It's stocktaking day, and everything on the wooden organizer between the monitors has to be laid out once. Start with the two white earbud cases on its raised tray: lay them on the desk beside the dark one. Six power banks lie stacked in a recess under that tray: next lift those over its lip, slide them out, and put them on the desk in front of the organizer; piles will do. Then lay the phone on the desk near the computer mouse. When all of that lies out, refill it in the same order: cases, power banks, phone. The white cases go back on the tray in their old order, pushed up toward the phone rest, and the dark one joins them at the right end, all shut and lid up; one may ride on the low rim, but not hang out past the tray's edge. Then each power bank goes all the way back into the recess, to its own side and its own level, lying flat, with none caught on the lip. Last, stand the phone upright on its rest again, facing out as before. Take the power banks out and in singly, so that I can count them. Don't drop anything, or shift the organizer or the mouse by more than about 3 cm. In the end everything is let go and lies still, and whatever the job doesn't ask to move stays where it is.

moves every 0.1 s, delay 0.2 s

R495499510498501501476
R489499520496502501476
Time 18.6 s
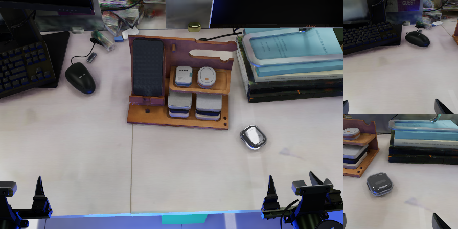C561 R571687317491522597599497510088 L423682314497525597600504502088

R482490534498504501487
R477483544500505502500
R473481549500506503500
R472483550498506503500
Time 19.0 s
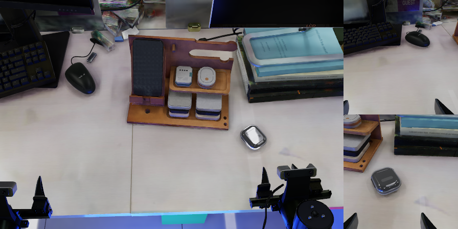C561 R563690327492535593599497510064 L423682314497525597600504502088

R472487549496505503500
R471490548495504502500
R470494547494503501500
R470496546492503501500
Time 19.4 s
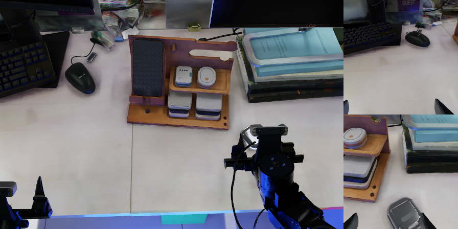C561 R551685346495541591600499505064 L423682314497525597600504502088

R471497545492504501500
R472497544492504501500
R474498541491504500500
R475498540491504500500
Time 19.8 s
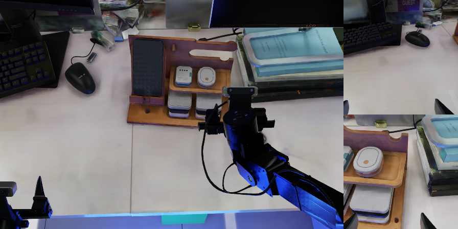C561 R538684365497549587600501503064 L423682314497525597600504502088

R481499529493503500500
R488500520495503500500
R495500509497502500500
R499499502
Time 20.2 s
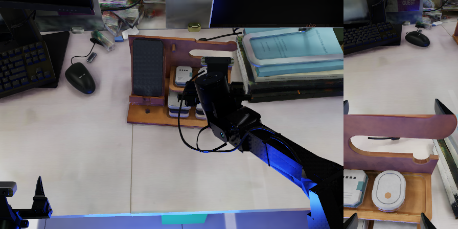C561 R529683378499557582600502500064 L423682314497525597600504502088

R501498500
R501497501
R501497501
R501498500
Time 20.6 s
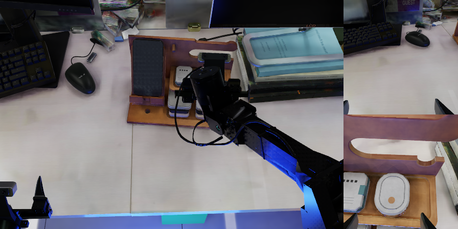C561 R528684379499558581600502499064 L423682314497525597600504502088

hold
hold
hold
R501507509501502500491
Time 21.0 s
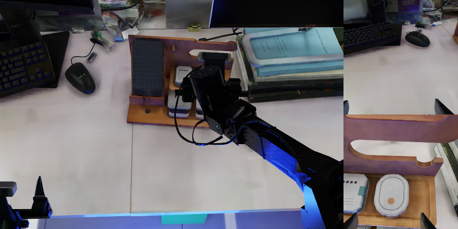C561 R529683379500558581600502499064 L423682314497525597600504502088

R502515517501504500491
R503519520500505500495
R504516518501504500500
R503511516
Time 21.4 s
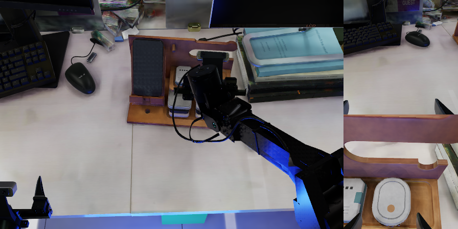C561 R528687382503558581600501496056 L423682314497525597600504502088

R502510514
R501505509
R500502505
R500500503500499501473
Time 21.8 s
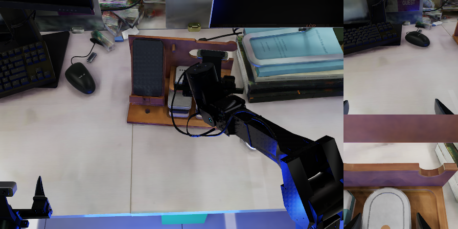C561 R529692388505558581600501493055 L423682314497525597600504502088

R500500502500499500473
R500501501500499500483
R500501501500499500482
R500501501500499500482
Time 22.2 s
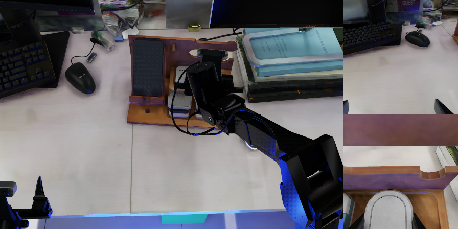C561 R529692388505558582600501493047 L423682314497525597600504502088

R500495500
R499489498
R499487497
R499485497
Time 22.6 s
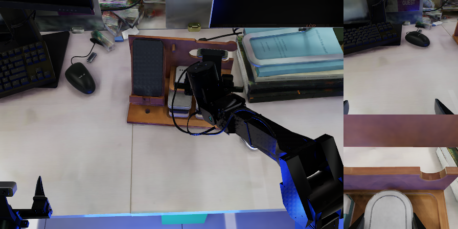C561 R529692388505558581600501494047 L423682314497525597600504502088

R499488498
R499492499
R499494499
R499494499
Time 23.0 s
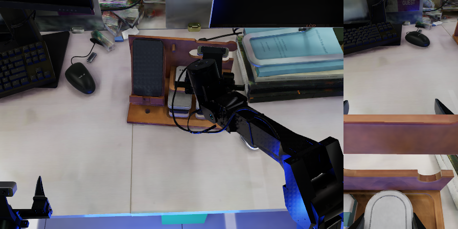C561 R529690388505558581600501494047 L423682314497525597600504502088

R499494500
R499494500
R499495500
R499497500
hold
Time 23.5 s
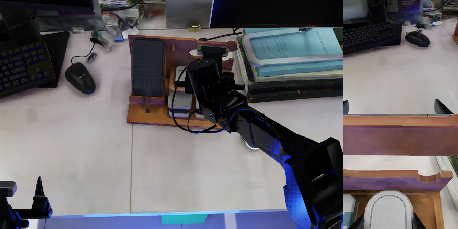C561 R529689387504558581600501494047 L423682314497525597600504502088

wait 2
R505496490
R509492481
R521494473
R531499469
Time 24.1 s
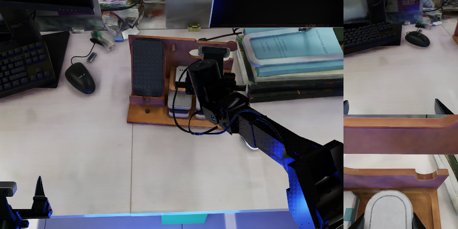C561 R531686384504558582600501494047 L423682314497525597600504502088

R540504469500501500490
R542505471500501500490
R543509472500501500490
R542513473500501500490
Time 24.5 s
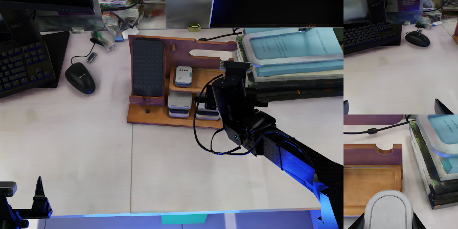C561 R546686371506558581600501492047 L423682314497525597600504502088

R541519473
R540522473500501500490
R538525475
R537527476501501501490
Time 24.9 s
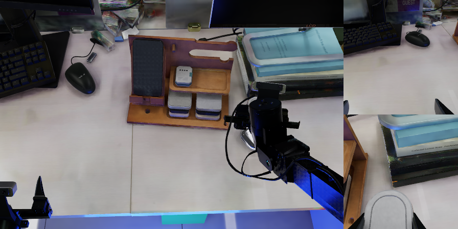C561 R563693360509559580599501489047 L423682314497525597600504502088

R533527478
R530525480
R520521486501499500490
R511518491
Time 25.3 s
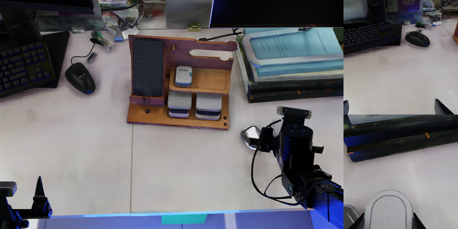C561 R578703351510559580599502486047 L423682314497525597600504502088

R504516497
R501516498
R499511499
R499506499
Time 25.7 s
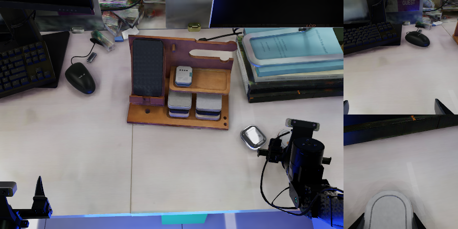C561 R581708349510558581599501486047 L423682314497525597600504502088

R499504499499499500517
R499505499499499500517
R499505498499499501512
R499505498
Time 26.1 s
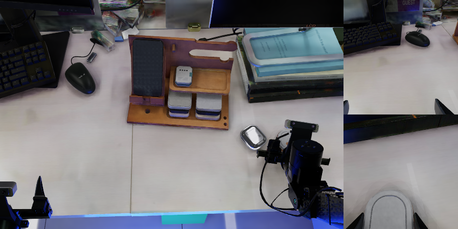C561 R581709349510557581599501486061 L423682314497525597600504502088

R499504498
R500503498
R501501499500501500500
R502499500
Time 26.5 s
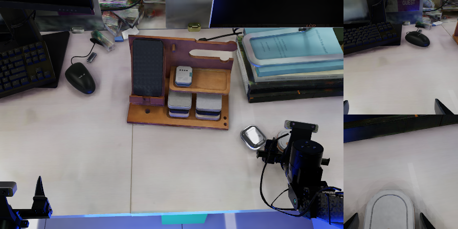C561 R581709349509558581599502487062 L423682314497525597600504502088

R502498501
R502498501
R502498501
R502498501
R501498501
R501498501
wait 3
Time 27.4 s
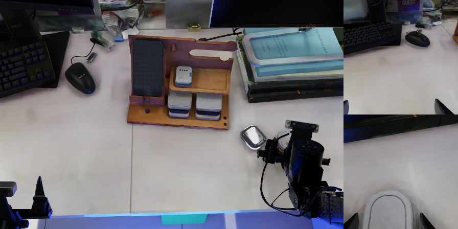C561 R581709349510558581599502487062 L423682314497525597600504502088

R500489497500501500500
R499478494
R495476495501501500500
R492482496
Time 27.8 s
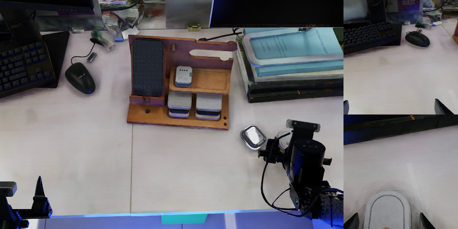C561 R581704348511557582599502486062 L423682314497525597600504502088

R481490505498501501500
R471493513
R460493519
R457491522
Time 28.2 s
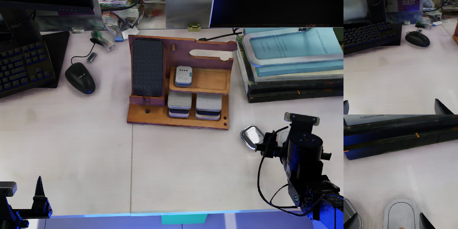C561 R574698350510557582599502486062 L423682314497525597600504502088

R454490524
R455490523499501500500
R454491523
R454491523499500500500
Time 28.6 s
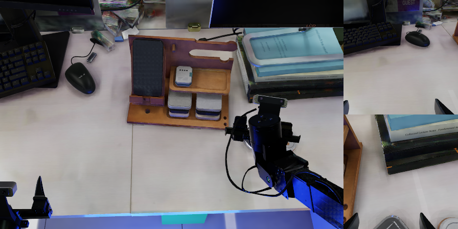C561 R555693360510557582599502487062 L423682314497525597600504502088

R454491522
R455491523
R455491523
R456491523499500500500
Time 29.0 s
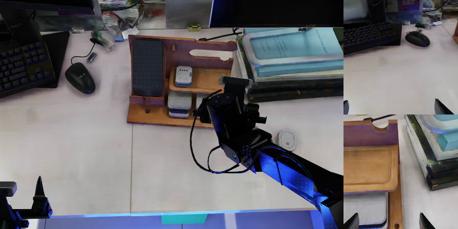C561 R536689369508557582599502488062 L423682314497525597600504502088

R458491521
R460491520
R470494514
R480497510
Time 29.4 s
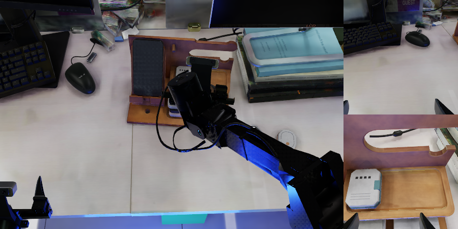C561 R518684379507557582599503489062 L423682314497525597600504502088

R492500505
R498502501
hold
hold
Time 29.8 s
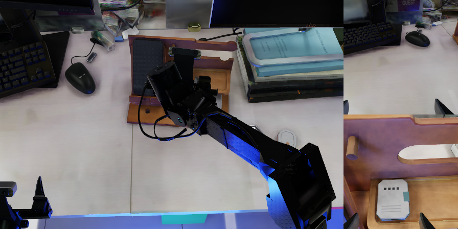C561 R513683381508558581599502489062 L423682314497525597600504502088

hold
R501508508500498499493
R501516516500495499493
R501518519500495500500
R501515517500496500500
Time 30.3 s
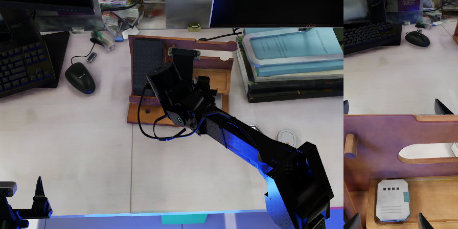C561 R513686384507558581600501491056 L423682314497525597600504502088

R498511514501497501500
R498509513
R499505509
R499502505
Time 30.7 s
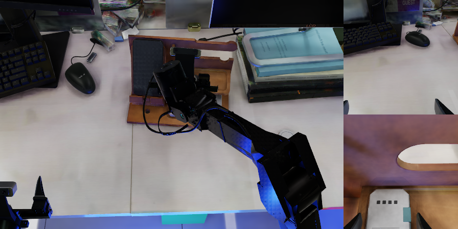C561 R514692389505558581600501493056 L423682314497525597600504502088

R498500503500498500468
R498500502500499500468
R499500502500499501482
R499500501500499501482
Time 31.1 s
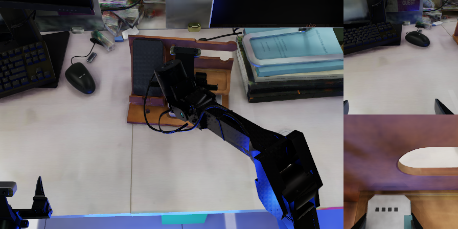C561 R513693390505558581600501493043 L423682314497525597600504502088

R499500501500499500482
R500494499
R500488498500501501490
R501485497
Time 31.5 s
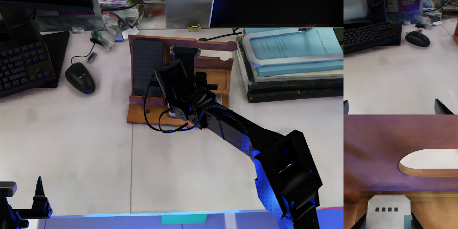C561 R513693390505558581600501494043 L423682314497525597600504502088

R501483497
R501487498
R500491499
R499494499
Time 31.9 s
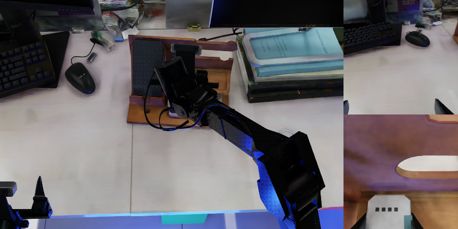C561 R514690390505559581600501493043 L423682314497525597600504502088

R499494500
R499494500
R499494500
R500494500
R500495500
R501498500
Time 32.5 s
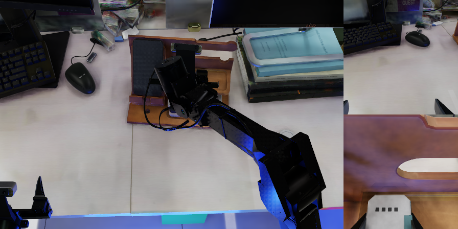C561 R514689389505558581600501493043 L423682314497525597600504502088

hold
hold
R505496489501501500490
R508492479
R514491466501502500490
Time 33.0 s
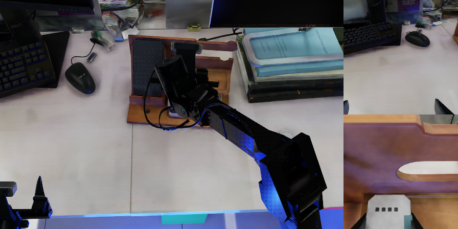C561 R515688388505558581600501493043 L423682314497525597600504502088

R518493457
R522497451
R522498450501502500490
R522498450
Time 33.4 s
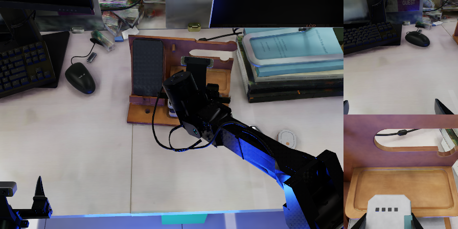C561 R522685371507558581600501491043 L423682314497525597600504502088

R521499450
R522499450500502500490
R523501450
R529507452498502499490
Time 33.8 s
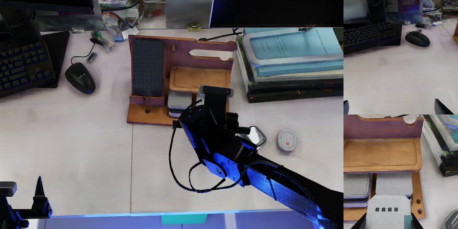C561 R531682352507557582599502490043 L423682314497525597600504502088

R533513455498502498490
R538522465498502498490
R541529474498501498490
R541535487
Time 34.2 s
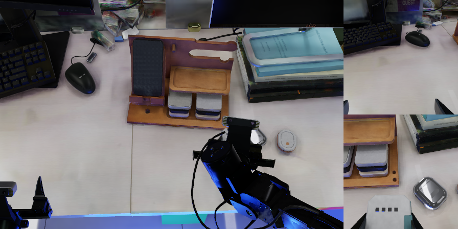C561 R543685334509557582599502488043 L423682314497525597600504502088

R538537497
R536537502
R533534504499497500490
R522527504
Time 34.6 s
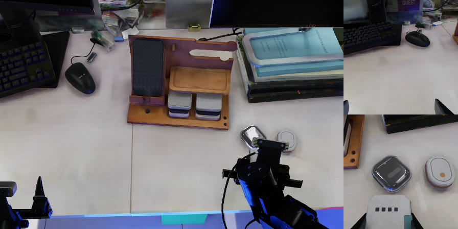C561 R561699331512558580599501484043 L423682314497525597600504502088

R512521503500497500490
R504516502
R500516501
R498511500
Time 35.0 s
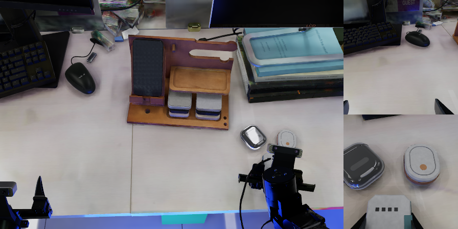C561 R568708332512558580599500485043 L423682314497525597600504502088

R498505500
R499504499499498500517
R499504498498498500517
R499505498498499500513
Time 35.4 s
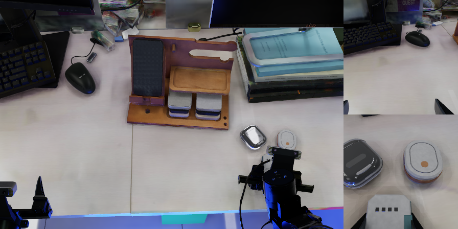C561 R568709332511557581599501486046 L423682314497525597600504502088

R499506497
R499505498
R499504498
R499503499
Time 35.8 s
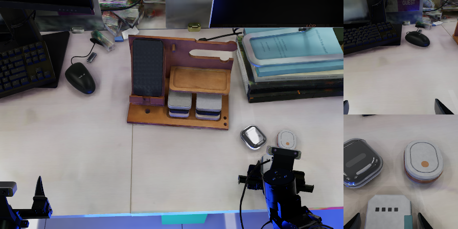C561 R568710332511558581599501486058 L423682314497525597600504502088

R500499500500500500500
R501496501501501501500
R501497501
R501498501
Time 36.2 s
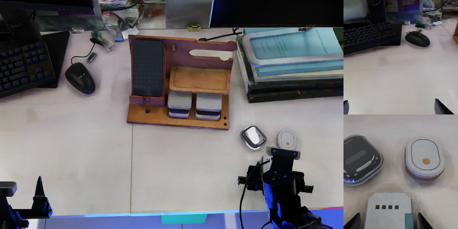C561 R568710332511558581599501486058 L423682314497525597600504502088

hold
hold
hold
hold
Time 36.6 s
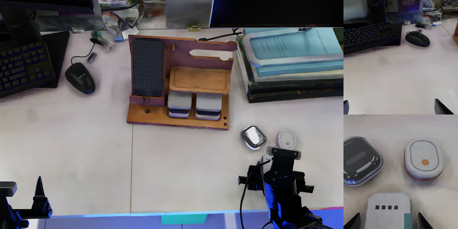C561 R568709332511558581599501486058 L423682314497525597600504502088

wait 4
R500488497
R499476494501501500500
R495477496
R494485498499501499500
R483492511500500499524
R473495523501500499524
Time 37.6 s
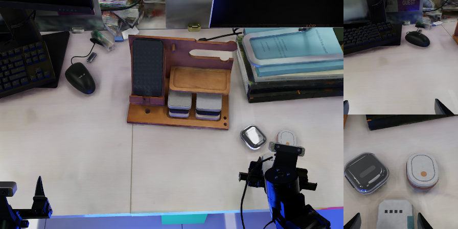C561 R566700332510557582599502486058 L423682314497525597600504502088

R463494533503499499512
R459490539505499499500
R457490540505498500500
R458490539505498500500
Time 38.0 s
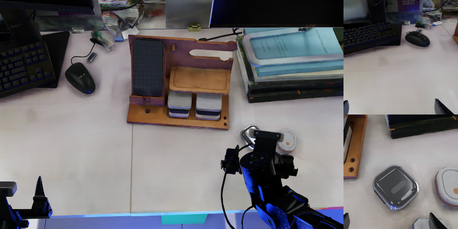C561 R552699343509556582599501489081 L423682314497525597600504502088

R459491538504498500500
R461492536504499499500
R471494527503499499500
R480496518
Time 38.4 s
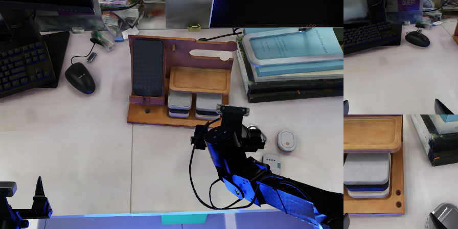C561 R535696358505552585600502493081 L423682314497525597600504502088

R491498509
R497500502
hold
hold
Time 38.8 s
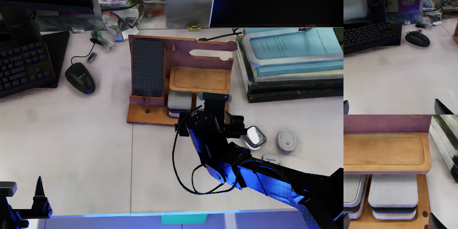C561 R529695362504551586600502494081 L423682314497525597600504502088

hold
hold
hold
hold
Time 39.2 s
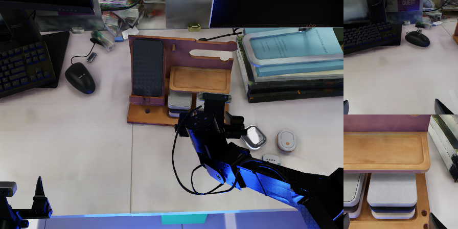C561 R529695362505551586600501493081 L423682314497525597600504502088

R501507508501500500494
R502515515501500499494
R502514518
R500507518
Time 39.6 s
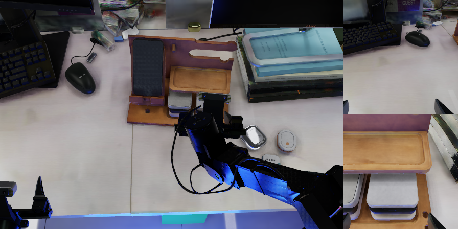C561 R530698364506551586600500492077 L423682314497525597600504502088

R498502517501497501500
R499502516500497501500
R499501511
R498501505
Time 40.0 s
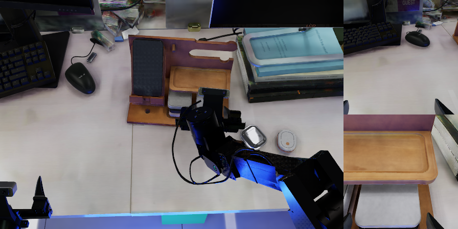C561 R530701371506551586600500493076 L423682314497525597600504502088

R498500502501498500471
R499499502501499500471
R499499501501499501480
R499499501500499501480
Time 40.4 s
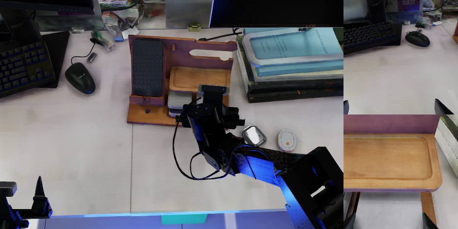C561 R530701372505551586600500494068 L423682314497525597600504502088

R499499501500499501480
R501494501501500501490
R502489501501502501490
R502490500
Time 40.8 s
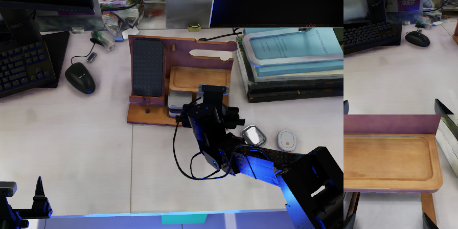C561 R530701372505551586600500494068 L423682314497525597600504502088

R502491501
R501491502
R501491502
R501491502
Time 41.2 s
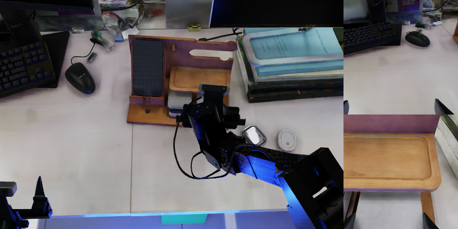C561 R530701372505552585600500494068 L423682314497525597600504502088

R501492502
R501492502
R500494502
R499496501
R500498501
